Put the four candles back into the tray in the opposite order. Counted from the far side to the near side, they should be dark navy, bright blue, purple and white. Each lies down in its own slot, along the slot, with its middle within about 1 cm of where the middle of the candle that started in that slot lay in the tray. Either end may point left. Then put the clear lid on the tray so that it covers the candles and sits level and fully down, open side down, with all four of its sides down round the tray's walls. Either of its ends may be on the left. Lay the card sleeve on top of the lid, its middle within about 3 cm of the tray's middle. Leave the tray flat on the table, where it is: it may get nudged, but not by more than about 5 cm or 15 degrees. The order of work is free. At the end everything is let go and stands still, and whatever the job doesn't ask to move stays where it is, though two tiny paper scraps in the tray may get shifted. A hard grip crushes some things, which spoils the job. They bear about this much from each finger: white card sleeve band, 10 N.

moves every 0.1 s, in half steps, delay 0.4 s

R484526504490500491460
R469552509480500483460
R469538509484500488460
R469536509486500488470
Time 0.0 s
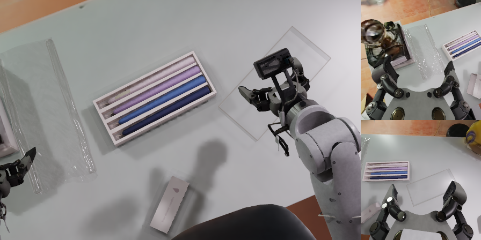C578 R548773333464559573590500544121e595768221 L412770294500557582600497503121e456764186

R467552510479500485482
R467544508482500487493
R466540512482500487500
R463554509478500482500
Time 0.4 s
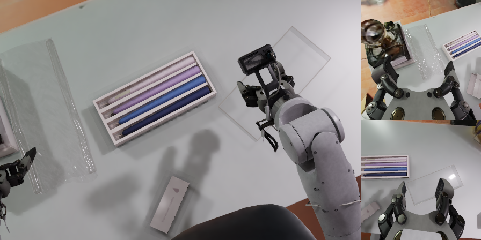C578 R544781334470569566590497544073e591768227 L412770294500557582600497503121e456764186

R467542510483500486500
R469538509484500488500
R473540510482500487500e473486545
R471538507484500488500
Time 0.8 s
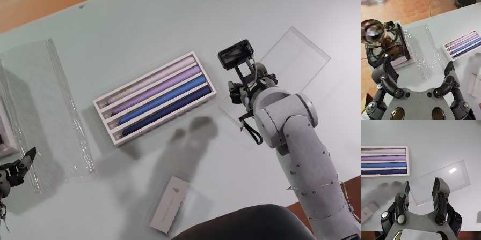C578 R538792336479581555589493544061e586768236 L412770294500557582600497503121e456764186

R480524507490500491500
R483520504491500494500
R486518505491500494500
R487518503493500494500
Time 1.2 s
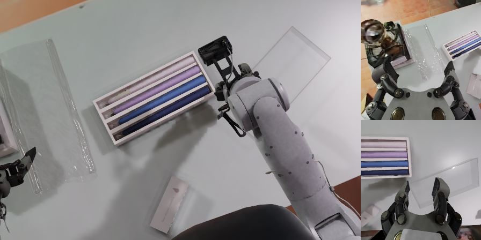C578 R533800337488589544589490545061e579766245 L412770294500557582600497503121e456764186

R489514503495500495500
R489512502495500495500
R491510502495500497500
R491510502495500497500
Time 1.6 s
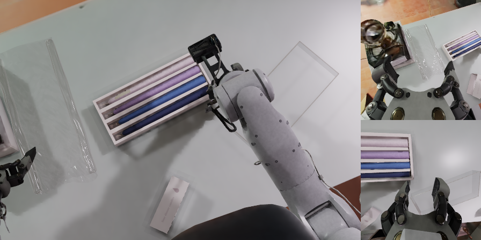C578 R530805338492592538588488546061e575764250 L412770294500557582600497503121e456764186

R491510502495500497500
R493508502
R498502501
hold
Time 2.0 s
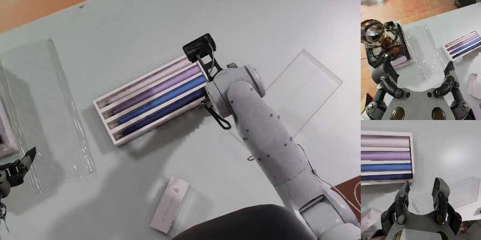C578 R528807339495594535588487546061e573762252 L412770294500557582600497503121e456764186

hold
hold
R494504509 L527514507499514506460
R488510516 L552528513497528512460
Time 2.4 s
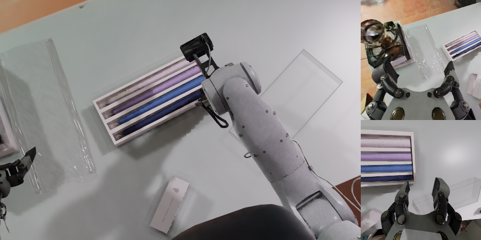C578 R527809339496594533588487546061e571761254 L412770294500557582600497503121e456764186

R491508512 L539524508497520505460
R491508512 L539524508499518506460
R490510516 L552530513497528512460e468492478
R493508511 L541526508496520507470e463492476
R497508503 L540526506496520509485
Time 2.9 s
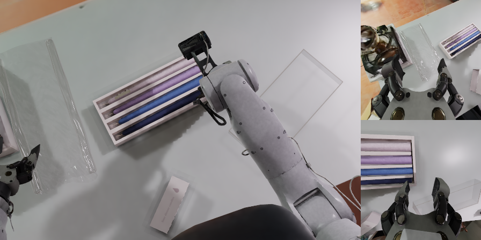C578 R526810341496594533588487546061e570761255 L418772296506557582600501492083e455764185

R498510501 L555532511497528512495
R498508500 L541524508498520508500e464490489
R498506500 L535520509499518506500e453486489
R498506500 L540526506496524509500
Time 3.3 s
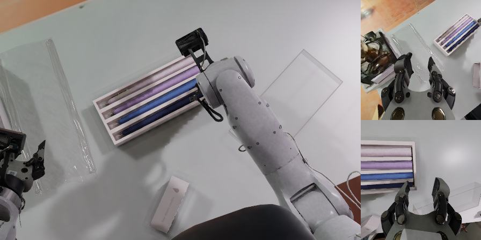C578 R525811343496594534588487546061e569759257 L426777298515559580597507477036e450763182

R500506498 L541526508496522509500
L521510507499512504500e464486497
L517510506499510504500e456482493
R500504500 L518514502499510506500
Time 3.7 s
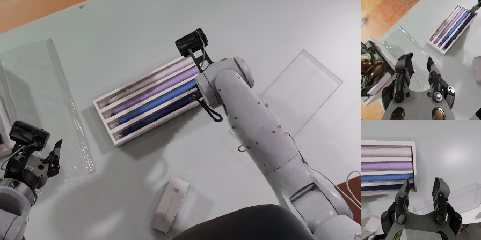C578 R524813343496594534588487546061e568759257 L435782299524561576592512462033e444761180

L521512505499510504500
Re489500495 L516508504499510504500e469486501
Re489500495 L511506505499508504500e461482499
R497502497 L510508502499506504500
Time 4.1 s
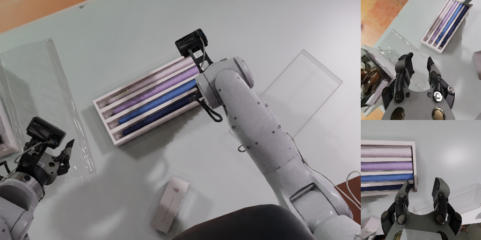C578 R524813343496594534588487546061e568759256 L440784301529562573587515453033e438758180

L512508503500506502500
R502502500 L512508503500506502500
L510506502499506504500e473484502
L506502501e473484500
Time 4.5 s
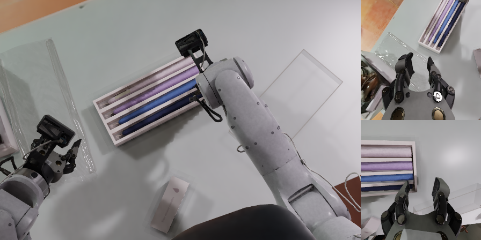C578 R524813343496594533588487546061e567759256 L443786301531564571583517448033e433756181

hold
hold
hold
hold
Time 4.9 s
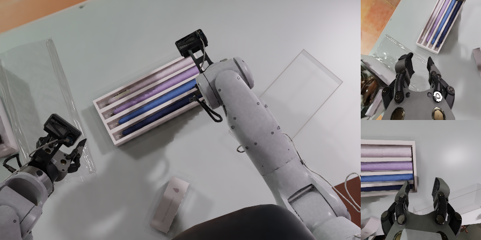C578 R524814343496594533588487546061e567760256 L445787302533564569581518444033e431755181

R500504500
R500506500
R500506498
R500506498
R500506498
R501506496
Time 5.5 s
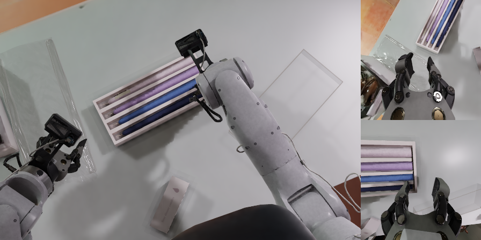C578 R524814344496594534588487546061e567760256 L445787302533564569581518444033e430754181

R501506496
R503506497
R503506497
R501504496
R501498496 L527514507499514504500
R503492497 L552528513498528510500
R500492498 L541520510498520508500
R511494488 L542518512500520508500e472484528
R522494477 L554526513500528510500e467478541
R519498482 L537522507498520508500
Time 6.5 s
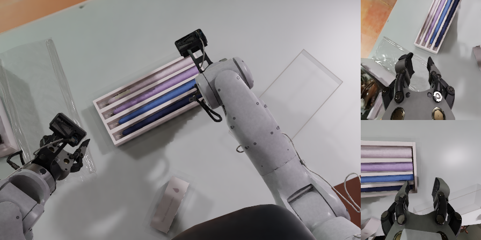C578 R524814343496594533588487546061e567760255 L449789303536566566576520439033e429754183

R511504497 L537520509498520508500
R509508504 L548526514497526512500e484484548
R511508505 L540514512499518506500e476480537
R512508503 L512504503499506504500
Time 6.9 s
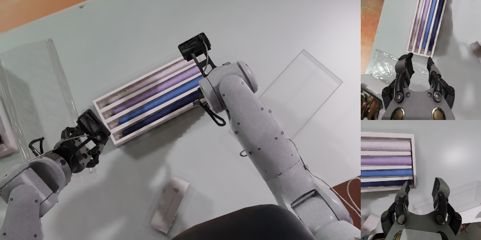C578 R526813340496594533588487546061e569761253 L458794305542569559564524427033e425752190

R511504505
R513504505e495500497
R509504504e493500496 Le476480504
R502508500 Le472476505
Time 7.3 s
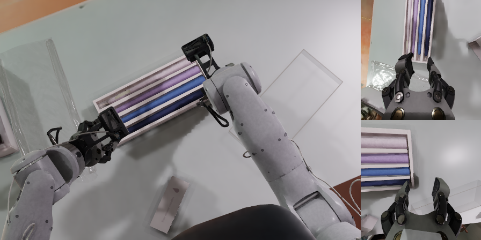C578 R528814341496594534588487546061e570762253 L465798307546572553553526419033e422749197

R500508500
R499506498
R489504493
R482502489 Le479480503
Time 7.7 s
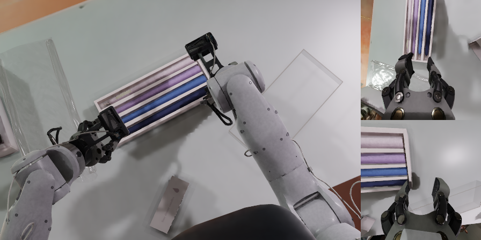C578 R530815342496594534588487546061e570762252 L465798307545572553553525419033e420748197

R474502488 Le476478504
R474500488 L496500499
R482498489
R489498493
